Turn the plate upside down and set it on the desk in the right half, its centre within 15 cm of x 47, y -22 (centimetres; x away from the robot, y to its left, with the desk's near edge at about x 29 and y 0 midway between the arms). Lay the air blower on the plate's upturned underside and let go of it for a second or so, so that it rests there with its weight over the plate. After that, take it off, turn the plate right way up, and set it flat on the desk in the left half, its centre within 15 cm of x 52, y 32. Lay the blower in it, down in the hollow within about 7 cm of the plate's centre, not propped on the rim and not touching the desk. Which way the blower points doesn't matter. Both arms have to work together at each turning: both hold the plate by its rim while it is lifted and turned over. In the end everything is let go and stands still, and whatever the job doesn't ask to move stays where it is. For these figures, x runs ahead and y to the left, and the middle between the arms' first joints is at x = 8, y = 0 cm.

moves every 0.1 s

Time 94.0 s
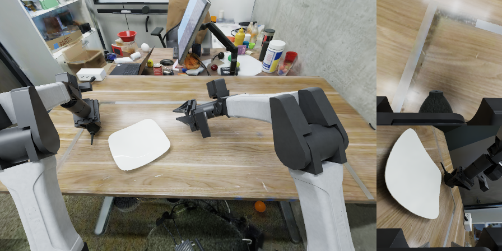C547 R483613369406533499468410531033 L396634372488587548596498527043

L501476499
L500465501
L500462503
L500465502
L501475499
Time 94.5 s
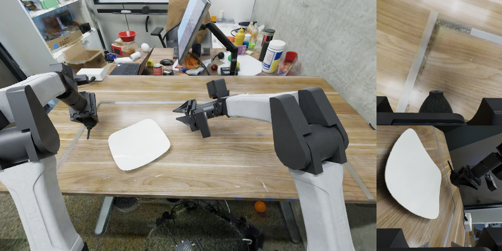C547 R483613369406533499468410531033 L395625372488588547596498527043

L502483498
L501486499
L500485502503500501500
L499484504504500501500
L499484505505500502500
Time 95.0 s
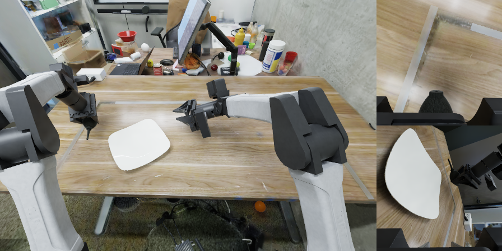C547 R483613369406533499468410531033 L396626371489589544596498528043

L499484505505501502500
L499485505504501502500
L499485505504501502500
L499487504504500501500
L499490504503500501500
L499495503
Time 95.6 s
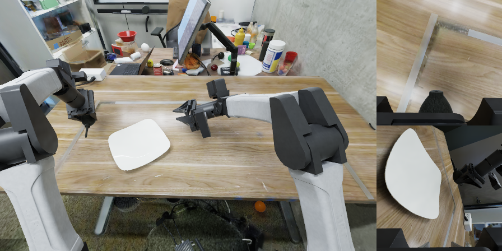C547 R483613369406533499468410531033 L396622371488587547596498528043

L500500503
L500502502
L500502502
L500502502
L500502502
L500502502
L500502502
L500503501
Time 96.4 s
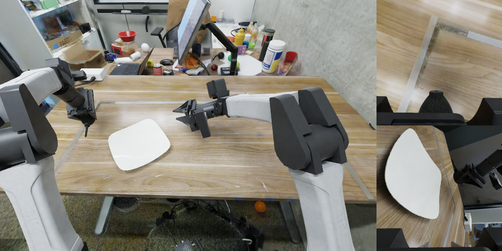C547 R483613369406533499468410531033 L396621372488587548596498528043

L500503501
L500503500
L500503500
L500503500
L508501497
L516498495
L528496489
L539493483
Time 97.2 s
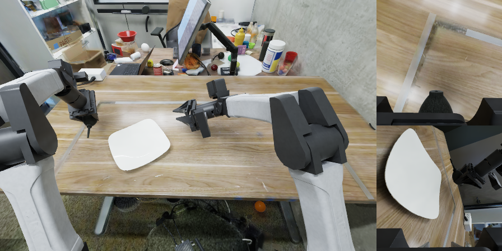C547 R483613369406533499468410531033 L399622370488587547596498528043

L545488482
L545486485
L541488485502499502500
L539493483501498502500
L528497485500497501500
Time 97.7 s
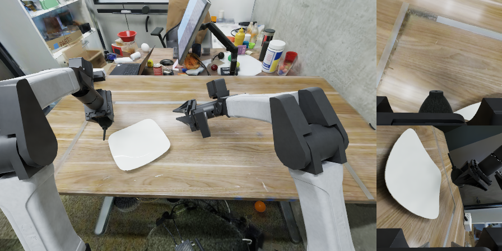C547 R483613369406533499468410531033 L418618365490587548597497525043

L529500485500497501500
L531502484500497501500
L537504480500497502500
L531502484
L531503485
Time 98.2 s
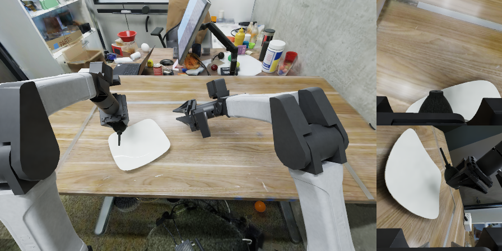C547 R483613369406533499468410531033 L433620360490587548597498525043

L530505485501497501500
L534509481500497501500
L525507484
L523512486
L520517487501497502500
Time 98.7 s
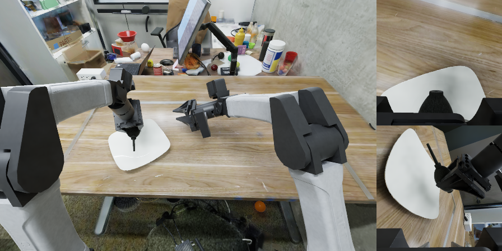C547 R483613369406533499468410531033 L445623356490587548597497525043

L513523488501497502500
L506525491500498502500
L501520496
L497518498
L497517496500498502531
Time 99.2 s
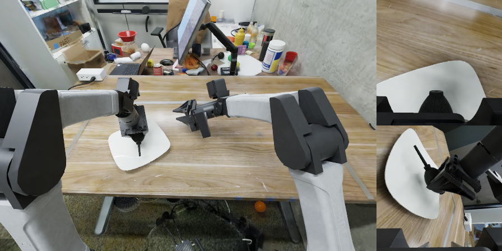C547 R483613369406533499468410531033 L448628355489586550596497526048

L497518493498498502531
L497517491496499502520
L497516490496499502500
L499509485495499502500
L500502480495499502500
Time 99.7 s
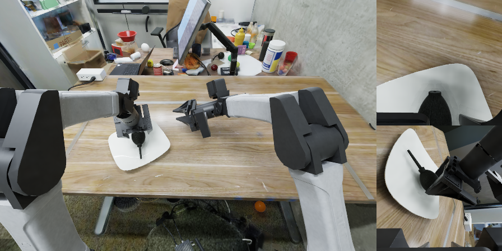C547 R483613369406533499468410531033 L448628356489585552596496527074

L502486472495499502500
L504470463494500502500
L505457458494500502500
L504454457493500502500
L502467461492499502500
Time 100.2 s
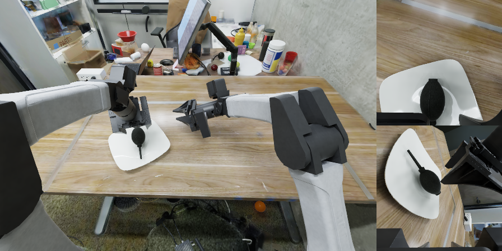C547 R483613369406533499468410531033 L450613350489583555596495527074

L500478467491499502500
L499493472490499502500
L498502476490499503500
L498504479492499503500
L498504482493500502500
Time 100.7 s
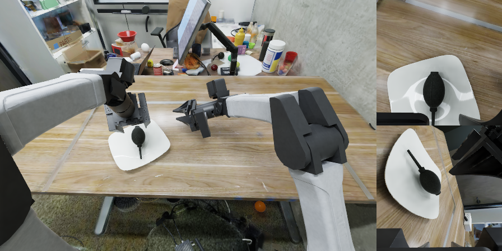C547 R483613369406533499468410531033 L451608347489584552596496527074

L498503484494500502500
L498503485494500502500
L498502486495500502500
L498501490497500501500
L499500494
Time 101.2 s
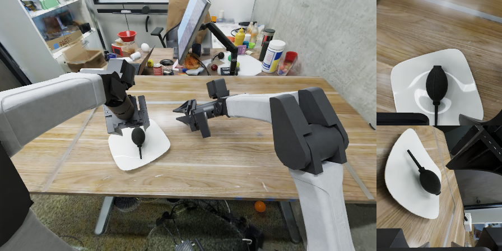C547 R483613369406533499468410531033 L450609343488586549596498528074

L499501497
L500503498
L500504499
L500504499
L500504499
L500504499
L500503499
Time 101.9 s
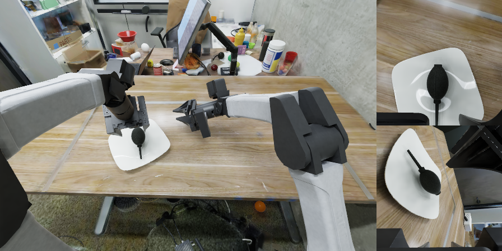C547 R483613369406533499468410531033 L450609343487587548596499528074

hold
hold
hold
hold
hold
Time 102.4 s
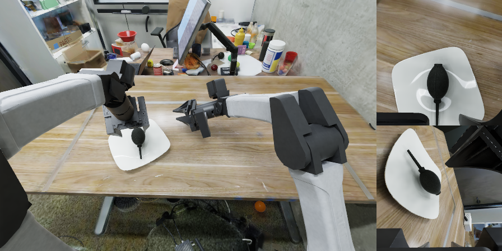C547 R483613369406533499468410531033 L450609342487587548596499528074

hold
hold
hold
hold
hold
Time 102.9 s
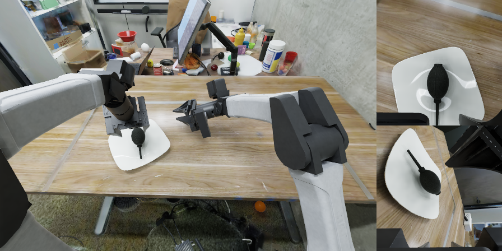C547 R483613369406533499468410531033 L450609342487587548596499528074

hold
hold
hold
hold
hold
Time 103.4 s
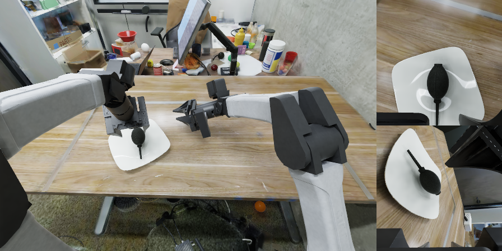C547 R483613369406533499468410531033 L450609342487587548596499528074

done
